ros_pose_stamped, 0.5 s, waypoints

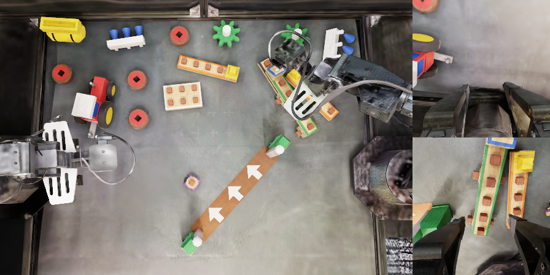R 169 -227 105, -1 1 -100, 66 -76 -1, 53. L 25 272 140, 0 0 -100, -99 -13 0, 45. Camera -6 -8 861, 12 1 -99, 0 -100 -1
right_pose: {position: {x: 0.1695, y: -0.2266, z: 0.1049}, orientation: {x: -0.937, y: -0.350, z: 0.002, w: 0.005}}
right_gripper: {position: 0.0533}
left_pose: {position: {x: 0.0254, y: 0.2717, z: 0.1401}, orientation: {x: 0.753, y: -0.658, z: 0.000, w: 0.003}}
left_gripper: {position: 0.0448}

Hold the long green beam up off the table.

right_pose: {position: {x: 0.1619, y: -0.2315, z: 0.0932}, orientation: {x: -0.963, y: -0.269, z: 0.006, w: 0.000}}
right_gripper: {position: 0.0528}
left_pose: {position: {x: 0.0254, y: 0.2717, z: 0.1400}, orientation: {x: 0.753, y: -0.658, z: 0.000, w: 0.003}}
left_gripper: {position: 0.0456}
